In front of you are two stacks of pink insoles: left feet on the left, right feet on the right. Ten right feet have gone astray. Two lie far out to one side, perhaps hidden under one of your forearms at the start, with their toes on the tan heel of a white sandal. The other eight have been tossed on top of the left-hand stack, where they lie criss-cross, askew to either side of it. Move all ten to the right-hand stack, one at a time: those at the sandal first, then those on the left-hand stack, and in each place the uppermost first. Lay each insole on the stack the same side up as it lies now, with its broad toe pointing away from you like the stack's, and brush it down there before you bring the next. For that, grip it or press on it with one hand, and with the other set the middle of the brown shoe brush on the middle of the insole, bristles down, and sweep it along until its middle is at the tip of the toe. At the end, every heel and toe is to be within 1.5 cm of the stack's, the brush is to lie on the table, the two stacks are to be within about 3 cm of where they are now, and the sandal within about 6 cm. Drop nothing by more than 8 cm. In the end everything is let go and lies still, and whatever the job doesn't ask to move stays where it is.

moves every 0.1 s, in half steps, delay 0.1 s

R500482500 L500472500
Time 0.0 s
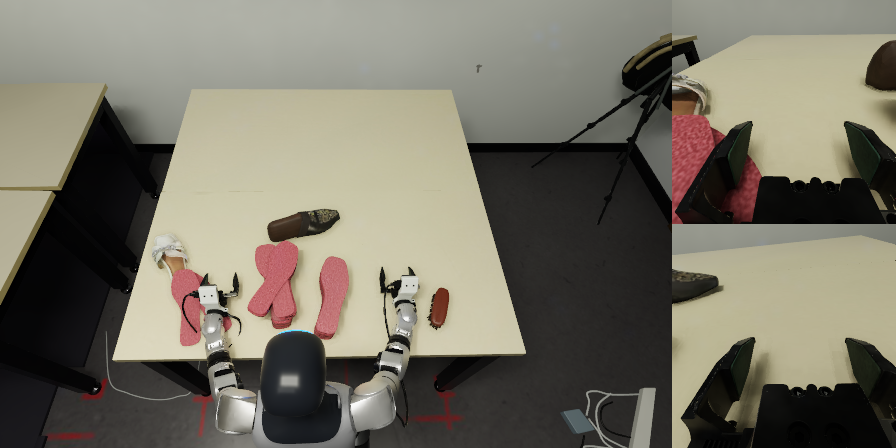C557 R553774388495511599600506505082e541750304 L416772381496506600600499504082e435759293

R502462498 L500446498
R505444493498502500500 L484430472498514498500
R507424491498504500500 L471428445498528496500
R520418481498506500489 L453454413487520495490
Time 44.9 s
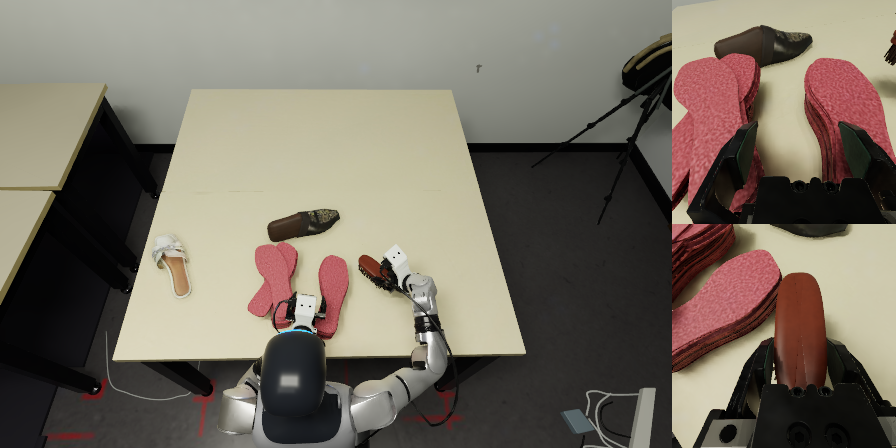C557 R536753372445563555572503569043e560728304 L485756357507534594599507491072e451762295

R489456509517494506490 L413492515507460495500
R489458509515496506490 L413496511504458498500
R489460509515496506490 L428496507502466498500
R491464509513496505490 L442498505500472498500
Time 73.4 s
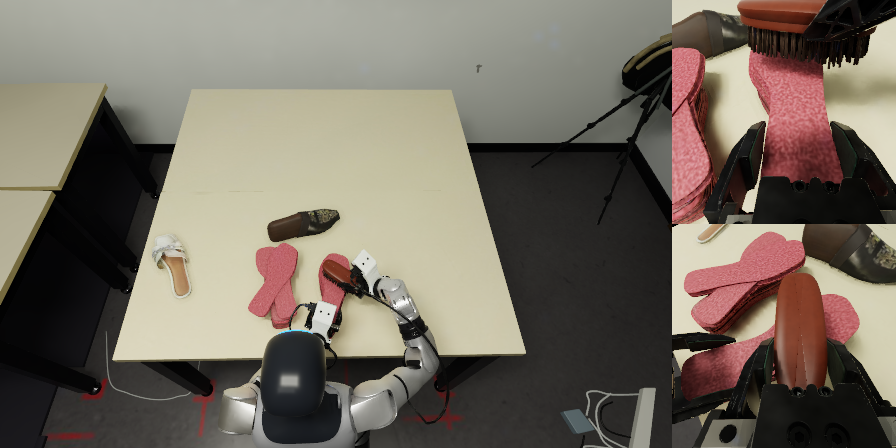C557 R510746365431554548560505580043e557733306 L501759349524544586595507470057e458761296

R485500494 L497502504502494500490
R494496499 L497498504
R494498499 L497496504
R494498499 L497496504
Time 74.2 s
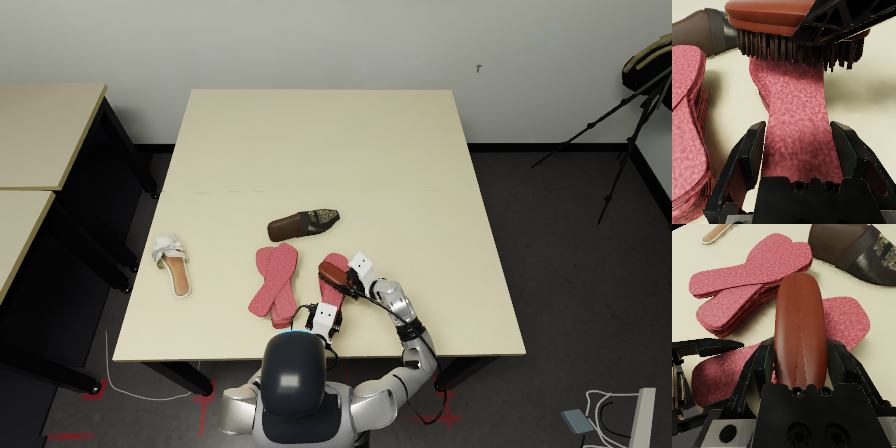C557 R507747364430554548559506580043e556734306 L501760349523544587596508471057e458762296

hold
hold
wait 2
R489510493498496500490
R478522485498492500490
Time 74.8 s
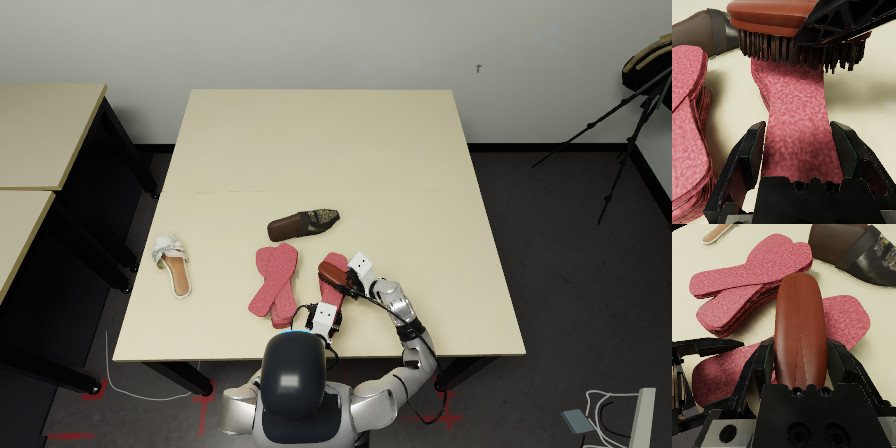C557 R507747364430553547559506581043e556735306 L501760349522544587596508472057e458762296

R478534485498492500490
R484540488
R494534497
R496528498
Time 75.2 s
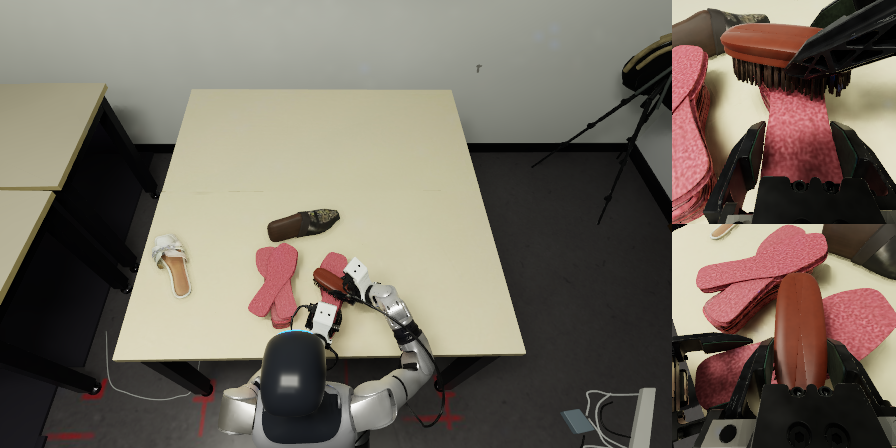C557 R504752361427553544556508582043e555737305 L501760349522544587596508472057e458762296

R499518508
R502518514498504498490
R508518531496508497490
R511518543496510497490
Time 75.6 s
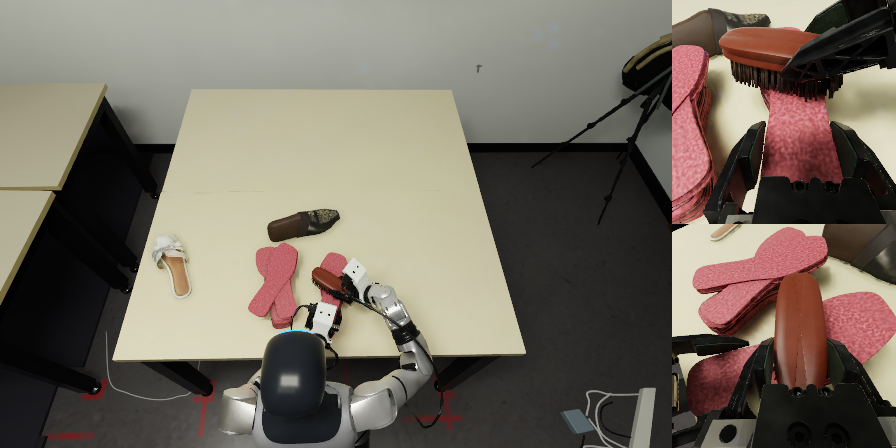C557 R503753363427551545556507583043e554738305 L501760349521544587596508473057e458762296

R514518563495512495490
R515518573495514495490
R516520583495516495490
R518520584495518495490
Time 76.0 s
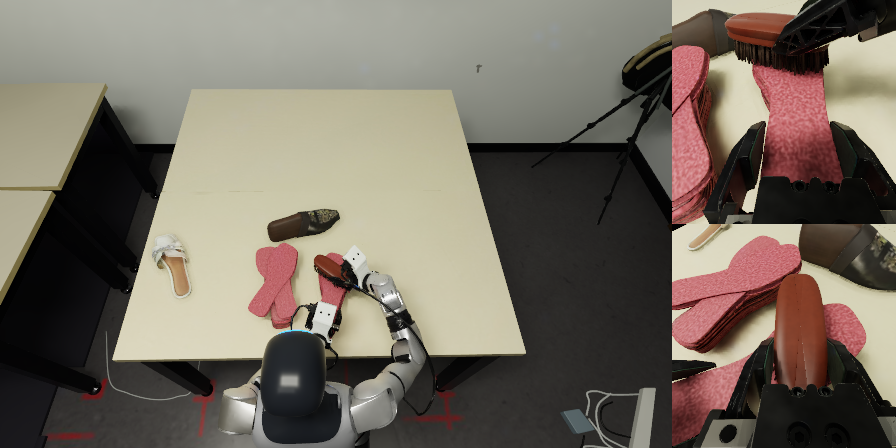C557 R504753374430552550561507579043e549735311 L501760349521543588596508473057e458762296

R520518578495516495490
R519520570495514495490
R517520556495512495490
R517520544497510492490
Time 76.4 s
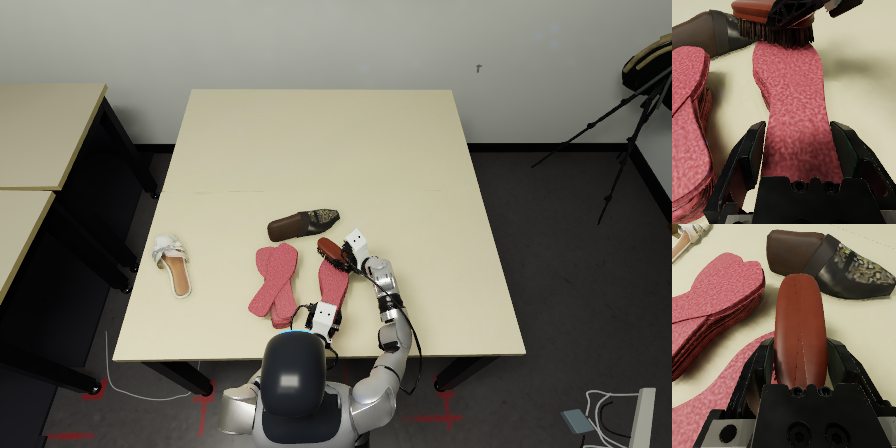C557 R505753388435552555568509573043e541730319 L501760349521543588596508473057e458762296

R515520522497506492490
R509516507497502492490
R508516499497500492490
R506514497497500492490
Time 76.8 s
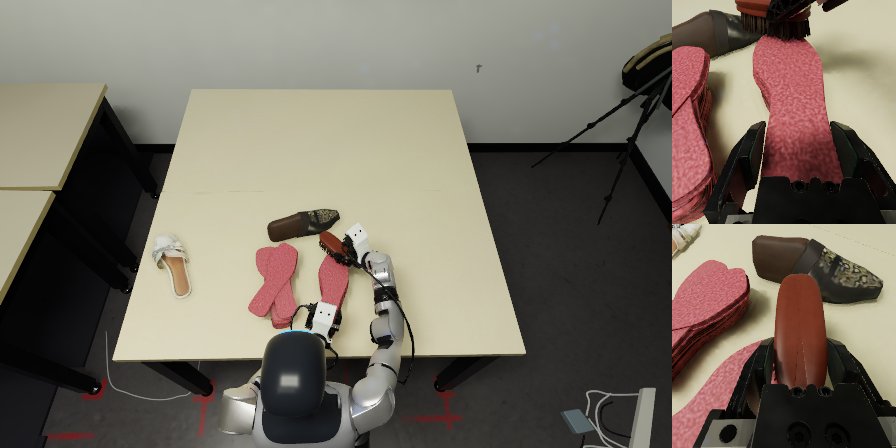C557 R506754392436552557570509571043e537727322 L501760349521543588596508473057e458762296

R506514497497500494490
R506514497497500494490
R506512497497500494490
R506512497
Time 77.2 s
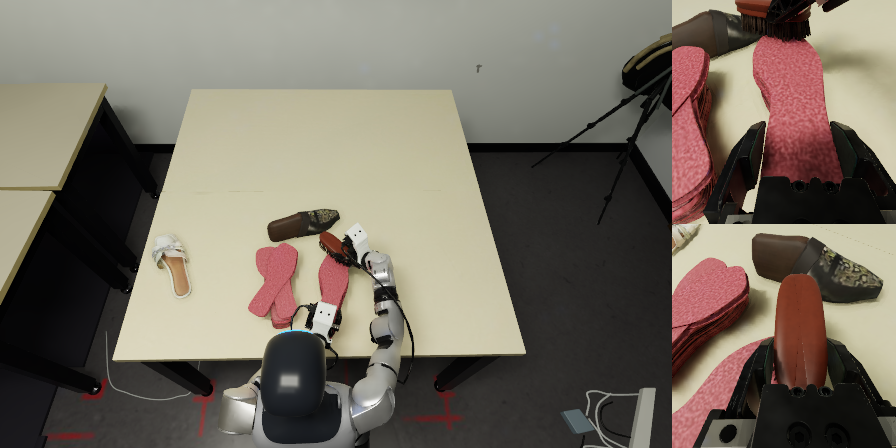C557 R506754392436552557570508571043e537727322 L501760349521543588596508473057e458762296

R504510498
R504508500
R504506500
R504506500
R502504500
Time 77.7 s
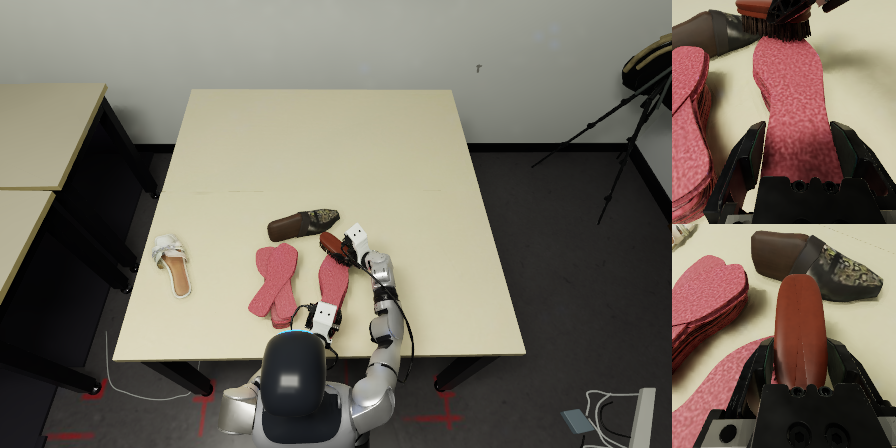C557 R506754392437553557570508571043e537727322 L501760349521543588596508473057e458762296

R502504500
R502504500
hold
R502478498
R500452496
R524438479500500498490 L500500500500500500514
R538426465504496500490 L498498500
